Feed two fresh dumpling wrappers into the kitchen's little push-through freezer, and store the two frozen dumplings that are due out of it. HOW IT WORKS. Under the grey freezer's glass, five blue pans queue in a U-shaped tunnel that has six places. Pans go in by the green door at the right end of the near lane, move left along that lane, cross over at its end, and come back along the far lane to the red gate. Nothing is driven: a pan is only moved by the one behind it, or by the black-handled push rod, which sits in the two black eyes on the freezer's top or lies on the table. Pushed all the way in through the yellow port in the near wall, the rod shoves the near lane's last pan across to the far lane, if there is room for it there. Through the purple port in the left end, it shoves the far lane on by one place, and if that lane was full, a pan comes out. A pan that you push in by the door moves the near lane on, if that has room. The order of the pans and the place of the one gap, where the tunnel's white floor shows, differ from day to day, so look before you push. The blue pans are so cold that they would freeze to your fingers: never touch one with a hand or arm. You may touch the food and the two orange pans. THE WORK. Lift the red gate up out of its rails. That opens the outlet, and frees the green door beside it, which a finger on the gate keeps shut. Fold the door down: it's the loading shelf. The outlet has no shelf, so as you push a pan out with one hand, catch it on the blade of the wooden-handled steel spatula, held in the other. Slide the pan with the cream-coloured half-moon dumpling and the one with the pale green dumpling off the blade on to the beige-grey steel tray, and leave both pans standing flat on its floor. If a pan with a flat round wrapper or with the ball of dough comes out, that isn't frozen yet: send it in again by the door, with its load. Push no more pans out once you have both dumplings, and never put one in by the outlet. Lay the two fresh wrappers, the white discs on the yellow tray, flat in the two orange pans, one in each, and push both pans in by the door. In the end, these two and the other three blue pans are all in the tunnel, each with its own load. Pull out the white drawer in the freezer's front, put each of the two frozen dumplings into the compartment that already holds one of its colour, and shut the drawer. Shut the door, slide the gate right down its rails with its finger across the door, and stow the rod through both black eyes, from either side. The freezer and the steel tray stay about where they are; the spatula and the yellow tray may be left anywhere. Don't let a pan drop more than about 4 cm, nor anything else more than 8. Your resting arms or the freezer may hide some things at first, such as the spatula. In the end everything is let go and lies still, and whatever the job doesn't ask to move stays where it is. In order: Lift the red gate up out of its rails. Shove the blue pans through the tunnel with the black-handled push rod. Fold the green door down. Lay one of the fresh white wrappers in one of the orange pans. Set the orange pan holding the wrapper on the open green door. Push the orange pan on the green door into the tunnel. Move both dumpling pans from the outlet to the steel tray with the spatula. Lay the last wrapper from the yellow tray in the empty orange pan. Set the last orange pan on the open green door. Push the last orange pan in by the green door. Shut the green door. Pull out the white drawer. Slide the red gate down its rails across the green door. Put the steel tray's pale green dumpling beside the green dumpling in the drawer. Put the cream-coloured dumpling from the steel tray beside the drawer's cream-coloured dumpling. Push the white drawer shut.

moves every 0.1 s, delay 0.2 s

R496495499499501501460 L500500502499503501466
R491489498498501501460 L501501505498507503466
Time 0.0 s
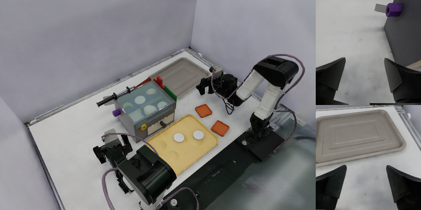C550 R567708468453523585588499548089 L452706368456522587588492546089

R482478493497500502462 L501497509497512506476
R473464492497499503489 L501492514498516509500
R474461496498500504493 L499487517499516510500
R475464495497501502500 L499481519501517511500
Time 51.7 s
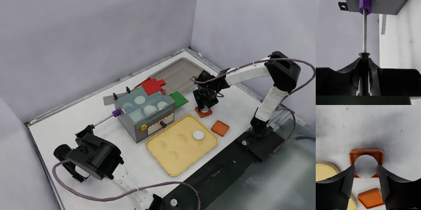C550 R565721432485592536591499541052 L428700385536503593506600494018

R500500500500500500531
hold
hold
hold
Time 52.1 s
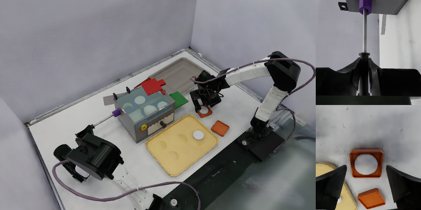C550 R565721432485592536591499541089 L428700385536503593506600494018

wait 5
R500504499
R500508499
R500510499
R499508500
R497506501
R497506501
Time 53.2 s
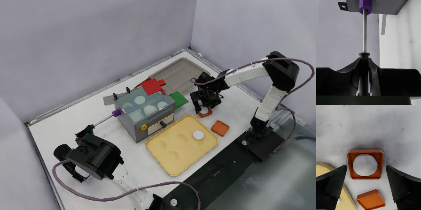C550 R566724432486592536591498541089 L428700385536503593506600494018

R498503500
R499499500
R498496501
R498496501
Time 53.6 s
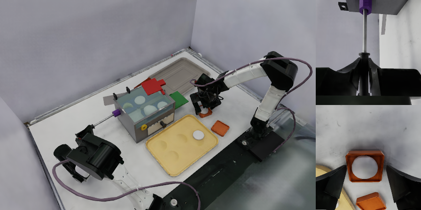C550 R566726432486592536591498541089 L428700385536503593506600494018

R498496501
R497496501
R497496501
R497496501
R498496501
R498496501
R498496501
R498496501
R498496501
R498496501
R498497501
R497495501
R497494502
R497494502
R497495502
R497496501
R498498501
R498497501
R498498501
R498498501
R498497501
R498498501
R498497501
R498497501
R498498501
R498497501
R498497501
R498497501
R498498501
R498498501
R498497501500500500466
R498498501500500500466
R498498501500500500476
R499498501500500500484
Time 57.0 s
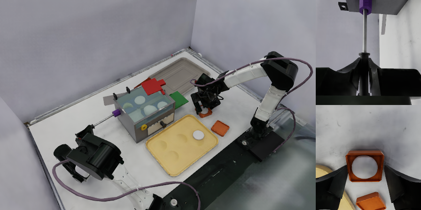C550 R566725432486592536591498541076 L428700385536503593506600494018

R498498501500500500484
R498498501500500500484
R498498501
R498498501
R499489501
R499480501
R500465492500494501490
R501453483499488501490
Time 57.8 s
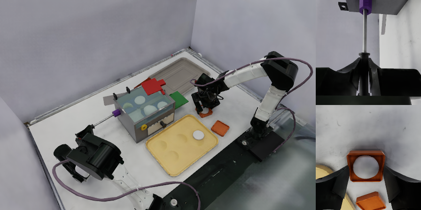C550 R566725432486592536591498541072 L428700385536503593506600494018

R501441479499485500490
R500435478497483498490
R495439489495486496490
R492446498494488493490
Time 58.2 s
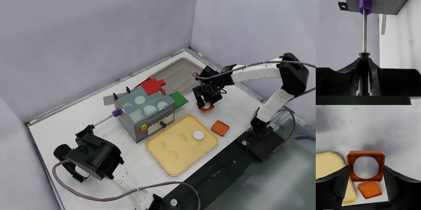C550 R565709430480591538588500547072 L428700385536503593506600494018

R482465500494489492490
R474482499494488492490
R479498494494490492490
R474505496495494494490
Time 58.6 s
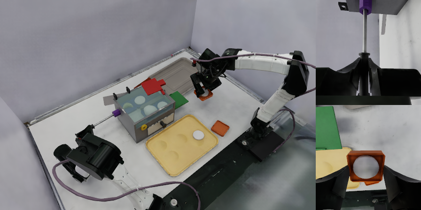C550 R558690432477590537584500554072 L428700385536503593506600494018

R467505500497499497490
R466504504499501499490
R461506505
R463506505
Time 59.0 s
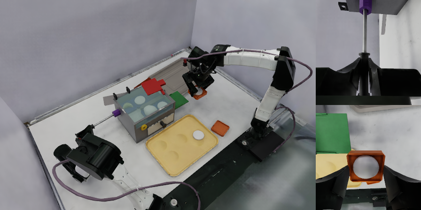C550 R550689433480592533581497559072 L428700385536503593506600494018

R466504505
R470507503
R477509501
R479508501
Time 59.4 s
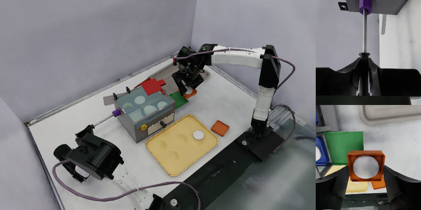C550 R538690434479592534581497558072 L428700385536503593506600494018

R481508501
R488507500
R492508499499500500490
R494510498
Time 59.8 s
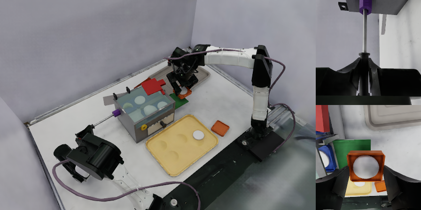C550 R532691435480592534581497558072 L428700385536503593506600494018

R493512499499500502490
R492514499
R495513498499499501490
R498510497
R499509497
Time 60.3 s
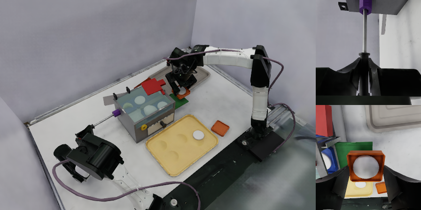C550 R531692436479592534582497558072 L428700385536503593506600494018

R499508497
R499508497
R499508497
R499508497
R499508497
R499508497
R498506497
R497503498
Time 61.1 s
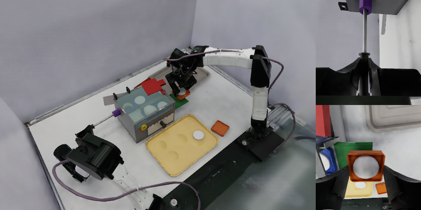C550 R532693435479592534582497558072 L428700385536503593506600494018

R497502498
R497502498
R497502498
R497502498
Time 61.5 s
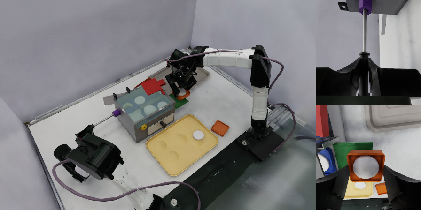C550 R531694435479592534582497558072 L428700385536503593506600494018

R498502497
R498502497
R498502497
R498502497
R498502497
R498502498
R498502498
R499501499
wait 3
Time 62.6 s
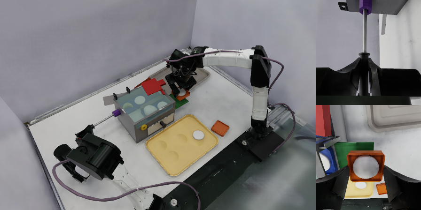C550 R531694435478592533581498558072 L428700385536503593506600494018

R497506499499500501490
R495511499499500502490
R495516498
R495516498
R495513499499501502490
R494510500
R496510501
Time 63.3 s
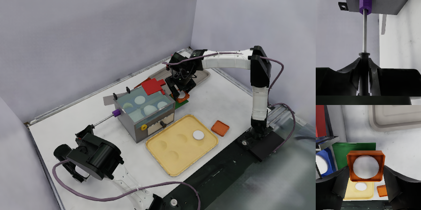C550 R531698434478592532581499559072 L428700385536503593506600494018

R497511501
R500508501500501500490
R501504501500500499490
R501502501
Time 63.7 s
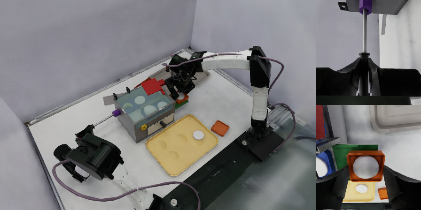C550 R530700434476592532581500559072 L428700385536503593506600494018

R501502501
R501502501
R501502501
R501502501
R501502501
R501502501
R501502501
R501502501
R501502501
R501502501
R501502501
R501502501
R501502501500501499516
R500502500500500499516
R500501500500500499514
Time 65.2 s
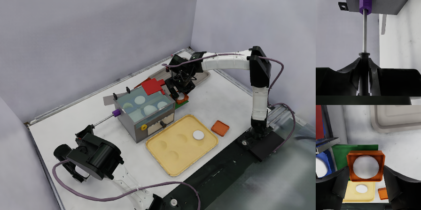C550 R530700434476592532581500559072 L428700385536503593506600494018

hold
hold
hold
hold
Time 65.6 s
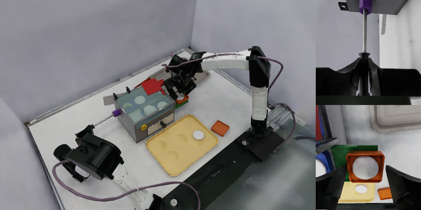C550 R530701434477592532581500559086 L428700385536503593506600494018

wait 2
R501491500
R503483499
R503472498499500500500
R503460498498500502500
R501462502498501511500
R502470504497501518500
R507478504494503523500
